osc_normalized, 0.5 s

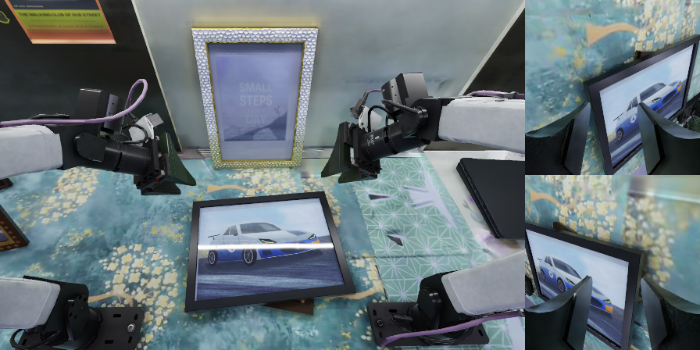R 286 -178 100, 33 56 -76, 11 -83 -56, 51. L 263 162 95, 37 -60 -71, -3 -77 63, 50. Camera -79 -3 548, 63 -2 -78, -2 -100 1

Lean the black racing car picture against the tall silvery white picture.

[-0.048, 0.006, -0.063, 0.006, 0.053, 0.007, -0.15, -0.048, -0.002, -0.064, 0.019, 0.053, -0.007, -0.15]
